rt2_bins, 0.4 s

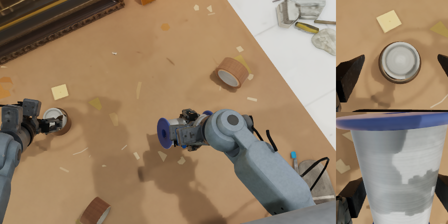R 395 -48 89, 32 22 -92, 95 -8 31, 74. L 530 336 118, 54 -21 -82, -37 -93 0, 90. Camera 112 67 1190, 30 -7 -95, -24 -97 0

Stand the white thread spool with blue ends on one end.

0 135 146 145 184 124 112 172 128 128 128 128 128 128 27
